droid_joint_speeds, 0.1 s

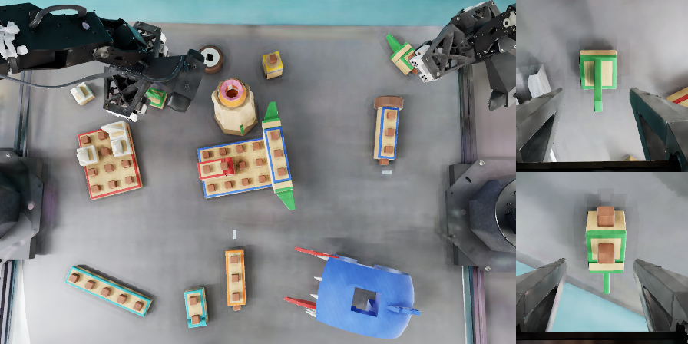R joints -67 -4 43 -172 -36 -23, 291 -325 71, 21 18 -96, -66 75 0, 47. L joints 36 8 26 0 42 53, 217 177 62, 0 0 -100, -96 30 0, 47. Camera -13 -23 721, 12 0 -99, 2 -100 0

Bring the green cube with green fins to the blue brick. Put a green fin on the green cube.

[0.00, -0.01, 0.01, 0.00, 0.00, 0.00, 0.28, 0.00, 0.00, 0.00, 0.00, 0.00, 0.00, 0.29]
